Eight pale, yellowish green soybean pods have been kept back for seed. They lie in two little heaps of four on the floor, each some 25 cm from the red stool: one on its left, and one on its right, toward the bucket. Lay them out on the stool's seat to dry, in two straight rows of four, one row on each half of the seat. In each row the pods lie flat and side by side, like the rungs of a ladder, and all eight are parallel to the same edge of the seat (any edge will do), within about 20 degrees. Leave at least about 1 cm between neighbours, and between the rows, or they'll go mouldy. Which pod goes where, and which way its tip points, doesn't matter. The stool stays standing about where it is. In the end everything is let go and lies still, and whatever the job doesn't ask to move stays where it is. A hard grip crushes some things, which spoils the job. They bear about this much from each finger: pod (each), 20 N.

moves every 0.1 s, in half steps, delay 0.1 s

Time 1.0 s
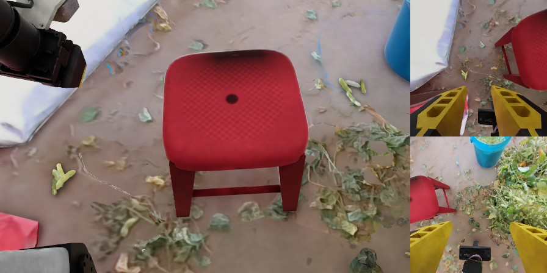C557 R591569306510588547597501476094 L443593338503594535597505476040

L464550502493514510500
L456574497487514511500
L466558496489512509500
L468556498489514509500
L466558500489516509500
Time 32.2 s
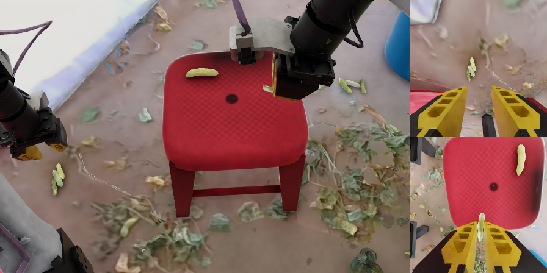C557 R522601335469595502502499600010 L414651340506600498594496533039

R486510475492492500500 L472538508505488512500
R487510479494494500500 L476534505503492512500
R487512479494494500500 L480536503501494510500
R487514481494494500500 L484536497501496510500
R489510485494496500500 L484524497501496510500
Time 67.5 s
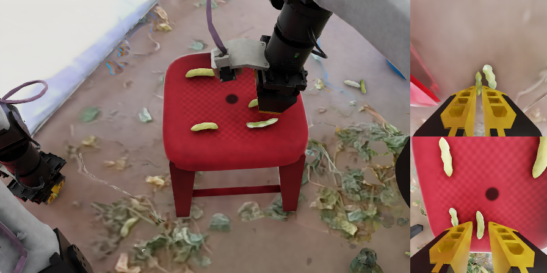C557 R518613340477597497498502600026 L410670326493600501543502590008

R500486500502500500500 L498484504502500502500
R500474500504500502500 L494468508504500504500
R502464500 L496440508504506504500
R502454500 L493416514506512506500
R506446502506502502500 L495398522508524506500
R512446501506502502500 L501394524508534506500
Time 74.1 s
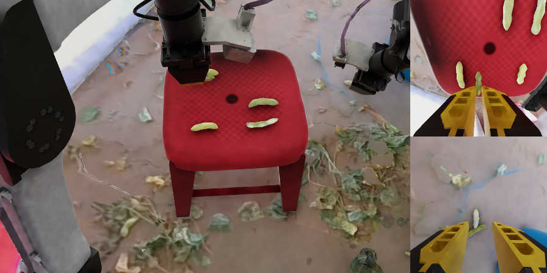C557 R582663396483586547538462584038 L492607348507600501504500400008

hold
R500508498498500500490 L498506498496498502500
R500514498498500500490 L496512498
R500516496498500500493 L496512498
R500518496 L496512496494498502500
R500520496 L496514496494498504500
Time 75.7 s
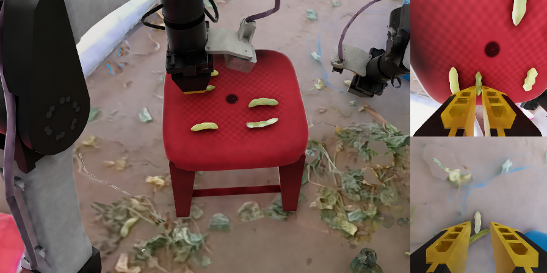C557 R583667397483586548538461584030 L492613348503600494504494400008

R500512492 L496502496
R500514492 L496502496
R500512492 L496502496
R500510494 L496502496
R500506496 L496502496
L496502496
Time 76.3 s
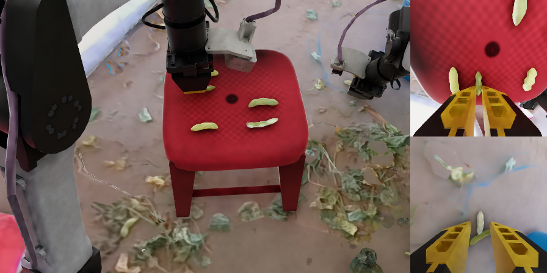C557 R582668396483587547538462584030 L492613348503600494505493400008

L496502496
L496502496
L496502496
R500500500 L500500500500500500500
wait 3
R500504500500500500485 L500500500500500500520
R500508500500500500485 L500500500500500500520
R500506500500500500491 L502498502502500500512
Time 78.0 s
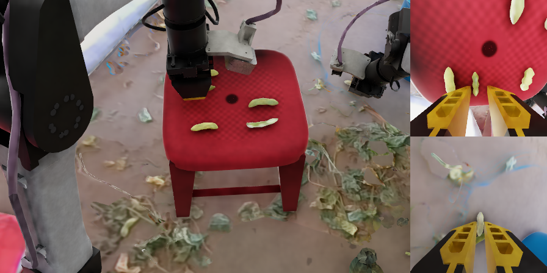C557 R583669397483586548538461584011 L491614347502600491506491401027

L502498508
L502498508
L502498508
L502498506
L502498506
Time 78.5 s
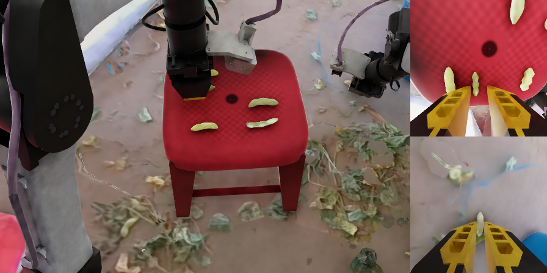C557 R583669397483586547538461584011 L491614347502600491506491401027

L500498504
hold
hold
L500498496
L500498496
L500498496
L500498496
L500498496
L500498496
L498498496
L500498496
L500498496
L500498496
L498498496
L498498496
L500498496
L500498496
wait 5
R502484504504500498500 L498482496500500498500
R502468508 L498464496502500498500
R502462506 L484450495504492498500
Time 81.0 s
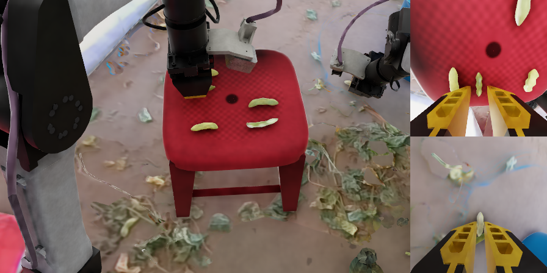C557 R583669397483586547538462584011 L492613348502600494506493400027

R502454504 L472438498504484498500
R504440506506500498500 L449448493502468498500
R504428504506500498500 L433464492500454500500
R504414498 L429484488498446502512
R502400496506500500500 L431500484494444502512
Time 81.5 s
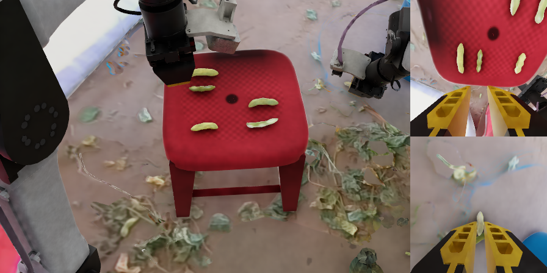C557 R582669395482588545538464585011 L484604347504600498519497402030

R500384498508500500500 L435508486494444502507
R500370500512500499500 L437512490496442502500
R496362496512500499500 L439512492498442502500
R491360491512500499500 L444512497502442502500
R485362489512498501500 L446514501502442502500
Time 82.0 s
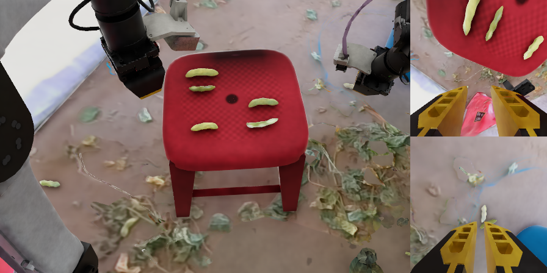C557 R581659389481590539538470587011 L470605343504600495551494414039

R479370483510496501500 L448514503502442502500
R473376480510496503500 L448516505502442504500
R466382476508494504500 L448518505504442504500
R456384475508492506500 L448518503504442504500
R451384477508490506500 L448518503504440504500
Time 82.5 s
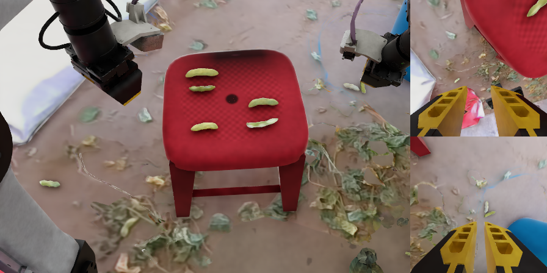C557 R579646382480591536538474589011 L460608341504600495577493436039

R444386473508490506500 L448518505504440504500
R444388471508490506500 L448520507504440504500
R442392469506490506500 L448522507502442506500
R442392469506490506500 L448522507502442506500
R442396469506488506500 L448522505502442506500
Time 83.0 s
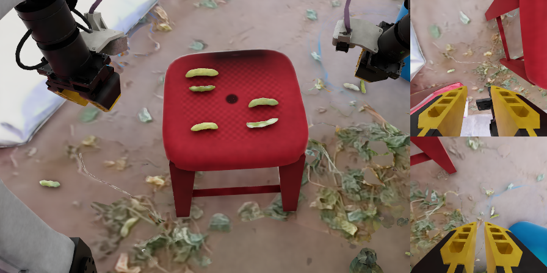C557 R570634375476592531534478592011 L450611339505600496594494466039

R440398468504488508500 L448522503502442506500
R438400466504488508500 L448522503504442506500
R438400466504488508500 L448524505504442506500
R436394470506488508500 L448524505504440506500
R434390472508486508500 L448526505502440506500
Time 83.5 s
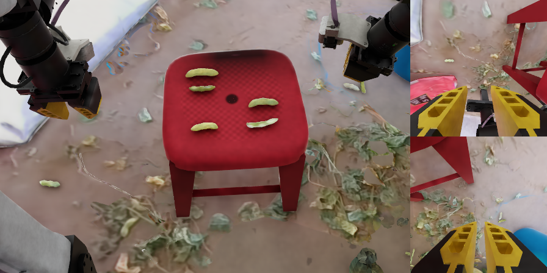C557 R560626367472593522528486595011 L441616338505600497600495500039

R432388474510486507500 L446526505502440508500
R432390472510486507500 L446528505502442508500
R430394470508486508500 L446530503502442508500
R430398470508486508500 L446532503500442508500
R430402468508484508500 L444536503500440508500
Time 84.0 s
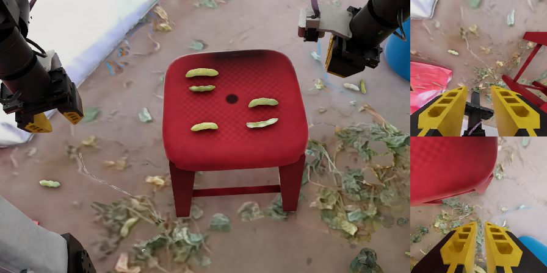C557 R549617362468594515519491598011 L433620336505600499594496534039

R428406466508484508500 L444538503500440508500
R428406466508484508500 L444544501498440506500
R426408466509484509500 L444548501498440506500
R426414466511484509500 L444554501496442506500
R428426466511484509500 L444558499496442506500
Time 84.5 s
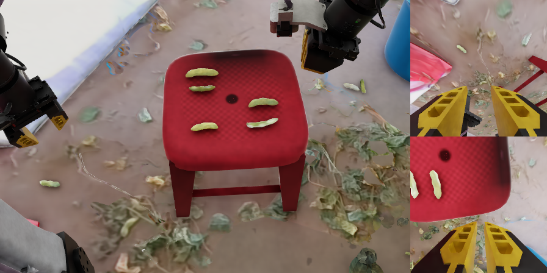C557 R536609356466594508509494599011 L424625335504600501577496564039

R430438470508484508500 L444562499496442506500
R432436476511486509500 L444564499496440506500
R441444484513488509500 L444570501496440506500
R447462485511490509500 L444574501496440506500
R457478491508492508500 L446584499496440506500
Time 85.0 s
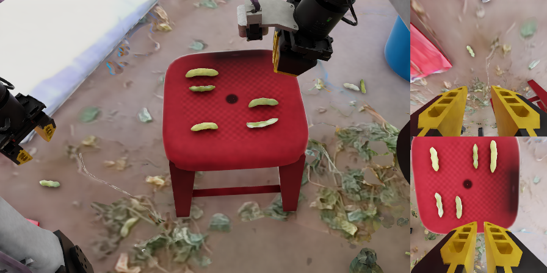C557 R524605350464593503498496600011 L416635333504600501551497586039

R466486494506494506500 L448590499496440508500
R474482500508496506500 L460568500496456508500
R480482503508498508500 L466564504498462508500
R484486505508500508500 L470560506498468508500
R484488507508500508500 L472568500496468506500
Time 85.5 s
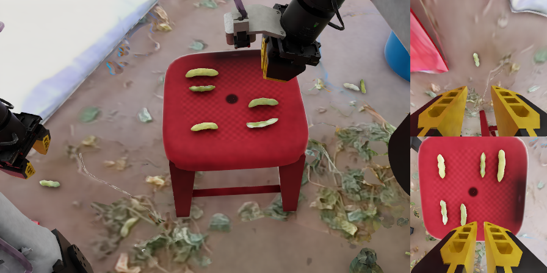C557 R520606348464593500495498600011 L410646333503600501526498597039

R484486507510500507500 L476566495494472506500
R485478509512500507500 L478550495496478506500
R485478509512500507500 L480542497496484506500
R485472509512500507500 L482538497496488506500
R484472507512500507500 L486540493494492504500
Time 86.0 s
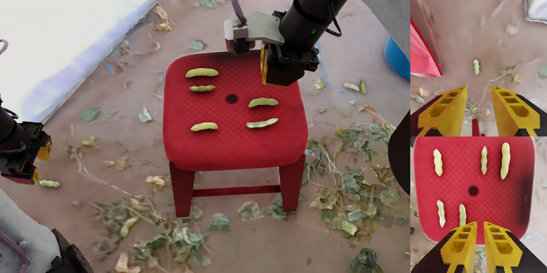C557 R520609348464593499495499600011 L408654334502600502515497599039

R484472507512500507500 L487542491492492504500
R484474507512500507500 L487540491492494504500
R484472507512500507500 L487540491494494504500
R484470507512500507500 L489538489494494504500
R484468507512500507500 L489532489492494504500
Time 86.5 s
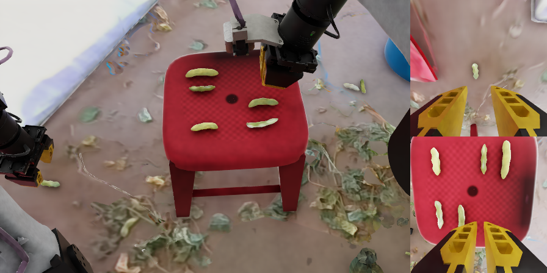C557 R520610348464593499495499600011 L408658334502600503514497599039

R484468507512500507500 L489526489492494502500
R486468507512500507500 L489522489492494502500
R486468507512500507500 L489520489492494502500
R488468505512500507500 L489520491494494502500
R490470503510500507500 L489520491494494502500
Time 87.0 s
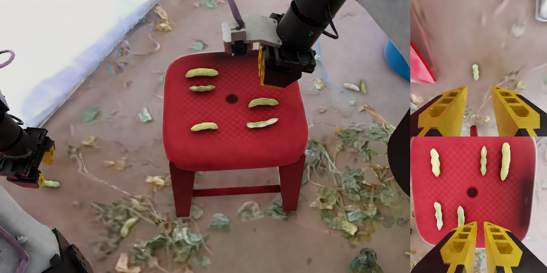C557 R519610348464593500494498600011 L408659334502600502513497599039

R494474502508500506500 L489516491494496504500
R498486502 L492508494496496504500
L496502498
R500506500
R502506500
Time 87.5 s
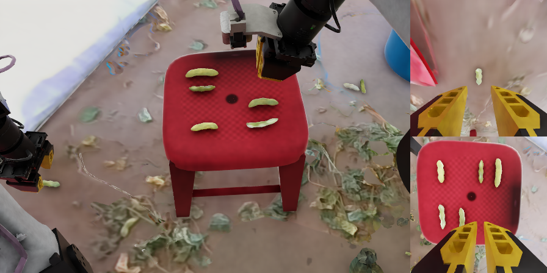C557 R518605349461592505494493600011 L406661333500600500511500599039

R502506500
R502506500
R502506500
R502506500
R502506500
R500506500
R502506500
R502506500
R502506500
R500506500
R500506500
R500504500
R500504500
R500504500
R500506500 L500506500
R500508500 L500512500
R500510500 L500518500
R500508502 L498514502
R500506504 L496510506
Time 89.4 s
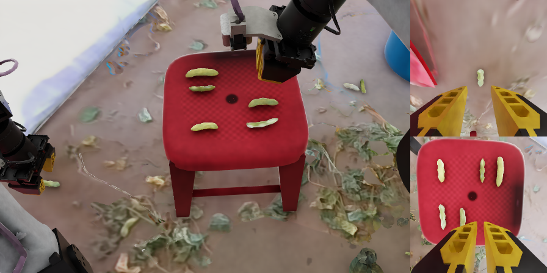C557 R518606348461592503494494600011 L407663332501600498510502599039

R498504504 L496508508
R498504504 L496506508
R498502504 L496504506
R498500504 L496502504
L498500504
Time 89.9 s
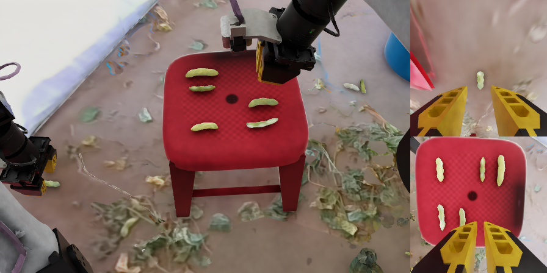C557 R518607348461592503494494600011 L407665332500600499510501599039

L498500504
hold
hold
hold
hold
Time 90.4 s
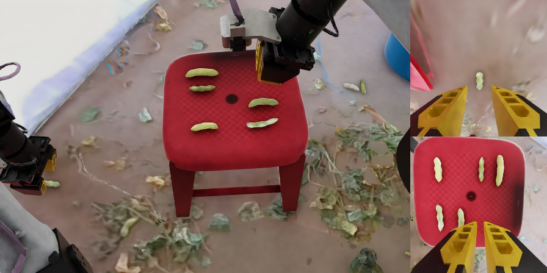C557 R518607349461592504494493600011 L406665332500600500510501599039

hold
L500504502500502498490
L502510502500502498490
L502516504500502498494
L500518506
L500518506
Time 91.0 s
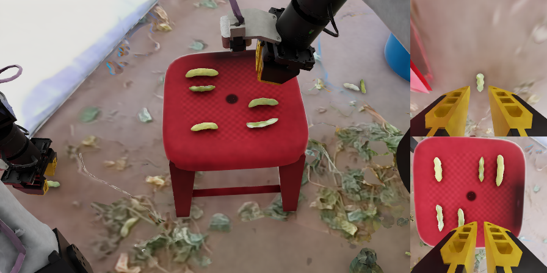C557 R518607349461592504494493600011 L407666332500600499510501599030

L498516506
L500514506
L500514504
L502510502
L502506502
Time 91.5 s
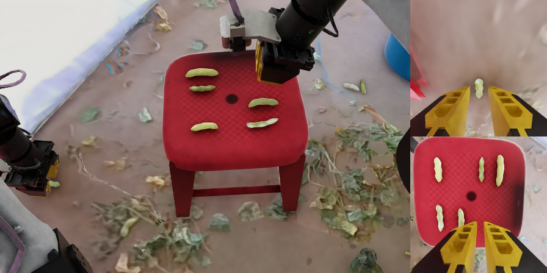C557 R518607349461592504494493600011 L406669332500600499510501599030

hold
hold
hold
hold
L502500500500500496480
L502500500500500498480
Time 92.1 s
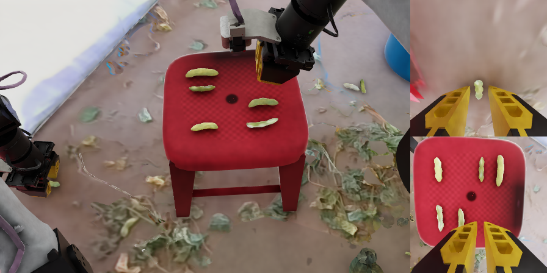C557 R518607349461592504494493600011 L406670333500600499510501599025

L500500502500500498489
hold
hold
hold
L498496502
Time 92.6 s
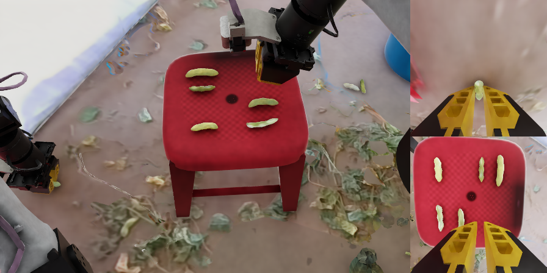C557 R518607349461592504494493600011 L407670332501600499511501599012

hold
hold
hold
R502494500 L496482504502500502500
R502490500 L494466508504500504500
R502482502500500500529 L494440508504506504500
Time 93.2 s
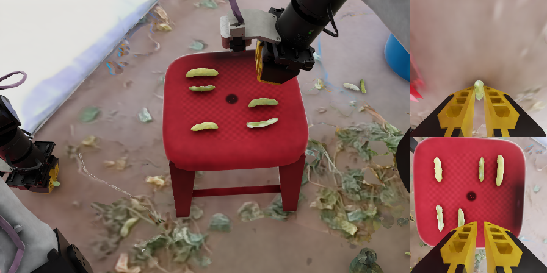C557 R518607349461592504494493600011 L407670332502600499511501599012

R502474502500500500529 L495416510506512504500
R504466506502502500518 L499398510506524504500
R508472504 L508394506504534504500
R510488501 L514416497500532502500
R518490503498504498500 L526420494498538500500
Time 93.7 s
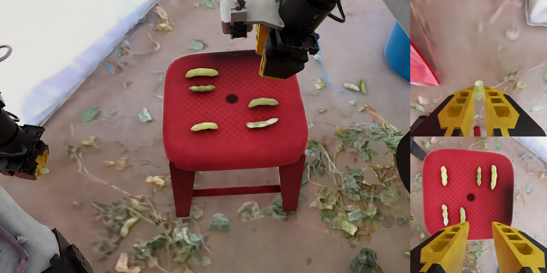C557 R518600349460591507495490599037 L406656334500600502521498598012

R526492506500506500500 L532422492496544500500
R539492514502510500500 L538418494498552500500
R549488519504512500500 L540414498500554502500
R559490522504516500500 L540422498500554502500
R564492524504516498500 L542430495500554502500
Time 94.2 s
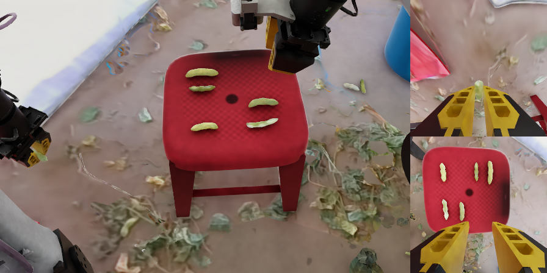C557 R523598350461592509499490599037 L413642335501600500548499588012

R566500526504516498500 L542436495500556502500
R568506528502516498500 L542440495500556502500
R570514534506516498500 L542442499502556504500
R570524538508518498500 L542444499502554504500
R569534542510516497500 L540446500504554504500
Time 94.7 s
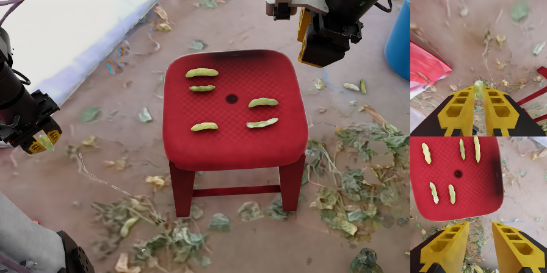C557 R535600354463592513510490599037 L422632335501600499575500566012

R567528546514516497500 L538446500504554504500
R565518552520516499500 L538448500504554504500
R563518554522514499500 L540450502504554504500
R563520554522514497500 L540454502504554504500
R564520556522514497500 L540454500504554504500
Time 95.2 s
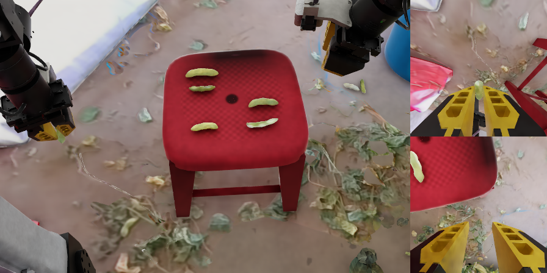C557 R547610360466592518520488597037 L431625335501600498593499537012

R562522556522514497500 L538456500504554504500
R562528556520512497500 L538456502506554504500
R560536559518512495500 L538456502506554504500
R560542559518512495500 L540458502506554504500
R560558559514512495500 L540458502506554504500
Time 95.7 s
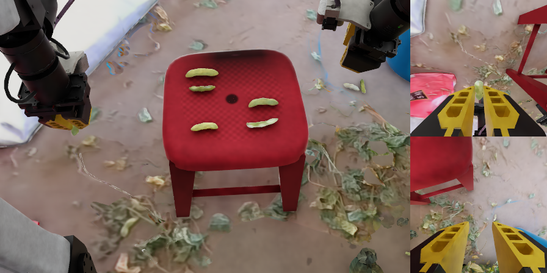C557 R558614368470591530527478594037 L441619336501600498600499503012

R560574557510512495500 L540458502506554504500
R560580557508512496500 L538460502506552504500
R559580555508510496500 L538460502506552504500
R555576555510510495500 L540462502506552504500
R556574557512510495500 L542462501506554504500
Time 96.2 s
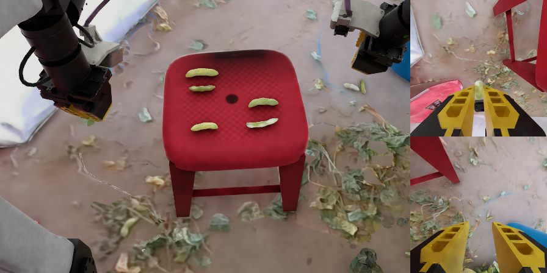C557 R567624376474590536533473590037 L450614336500600498595499469012

R554574557512510495500 L542464501506554502500
R554574557512508495500 L542466501506554502500
R552576559510508495500 L542470503506552502500
R550572561512508495500 L546472503504554502500
R548564565514508495500 L546474505504554502500
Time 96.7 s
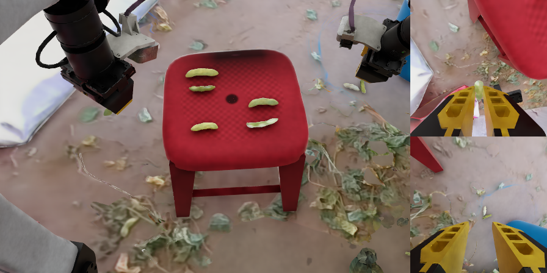C557 R575638382477589540537470588037 L460608337500600500579500438012

R544562563514506495500 L548476505502554504500
R540560560514506495500 L548480505502552504500
R535562554512504495500 L550480505502552502500
R531562544510504495500 L552480505502552502500
R527558542510504495500 L554480505502552502500
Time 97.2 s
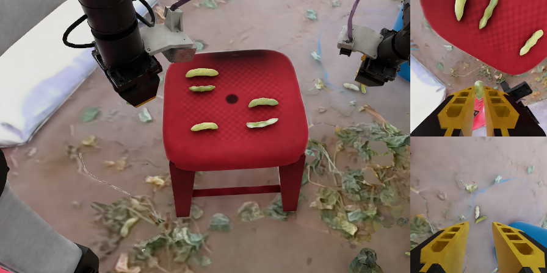C557 R580650390480588544538466586037 L471604337500600500553501415012

R522550535508504498500 L560482504502554502500
R520546531508502498500 L562484504502552502500
R518536527506502498500 L558490504500548502500
R517530523506502498500 L550494505502540502500
R517526519506502498500 L540496506502534502500
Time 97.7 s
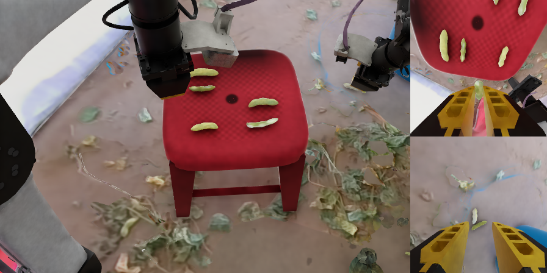C557 R581657394481587545538464585037 L484602338499600501522501402012

R517524515 L530496504502526502500
R515524513 L524500505502518500500
R515526513 L520504505502512500500
R515528511 L518506505502508500500
R515530509 L520506507504506500500
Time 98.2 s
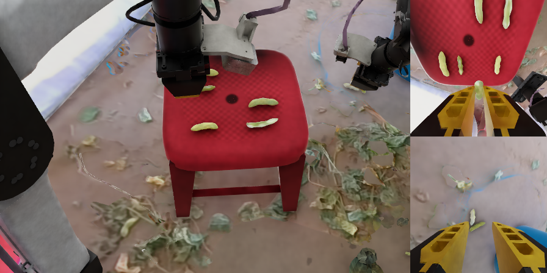C557 R581657395481587546538463585037 L490602338498600500508500400012

R515528509 L521506509504506500500
R515528509 L521506511506504498500
R515528509 L519504513506504498500
R515528509 L515502513506502498500
R514528507 L511500511506502498500
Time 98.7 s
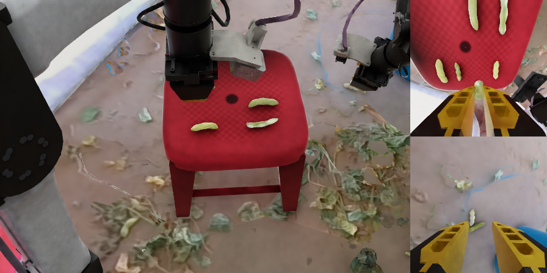C557 R581658395481586547538463585037 L492604337497600499505499400012

R515526509 L509498511506500498500
R512520507 L509496511508500498500
R510508507 L509496511508500498500
R506496508 L507498510506500498500
R502490508 L504498508
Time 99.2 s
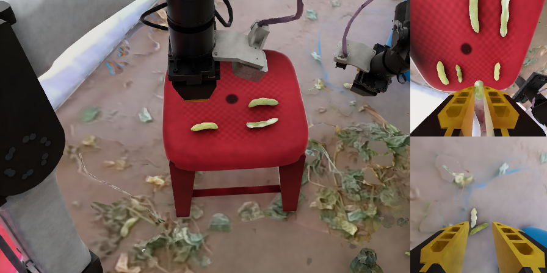C557 R583662395482587546539463584037 L493604338497600500504500400012

R500492504 L502498506
R498498500 L500498502
R498500496 L500498500
R498502496
R498502496
hold
R498502496
R498502496
R498502496
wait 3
